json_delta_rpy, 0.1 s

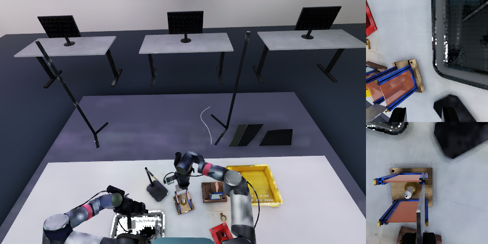R 400 28 250, -5 16 -99, 95 31 0, 3. L 240 244 210, 1 -57 -82, 0 82 -57, 29. Camera -84 -27 1337, 69 3 -73, 1 -100 -3

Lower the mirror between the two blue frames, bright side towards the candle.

{"right": {"position": {"x": -0.1, "y": -0.3, "z": -4.3}, "grip": 0.00}, "left": {"grip": 0.65}}
